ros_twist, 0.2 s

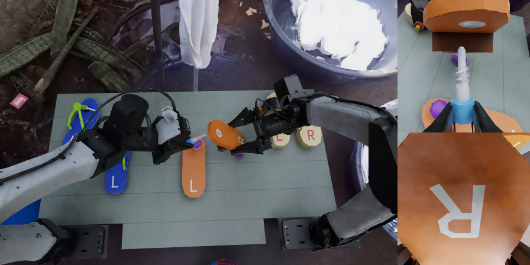R 253 -113 225, -19 91 -37, -98 -15 13, 70. L 236 12 252, 7 -84 -53, -97 -18 16, 17. Camera 55 3 883, 31 -3 -95, -3 -100 2

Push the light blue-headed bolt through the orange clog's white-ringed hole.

right_twist: {linear: {x: 0.008, y: 0.001, z: 0.005}, angular: {x: 0.02, y: -0.04, z: -0.01}}
right_gripper: {position: 0.029}
left_twist: {linear: {x: -0.022, y: -0.019, z: 0.000}, angular: {x: 0.04, y: 0.05, z: -0.04}}
left_gripper: {position: 0.000}
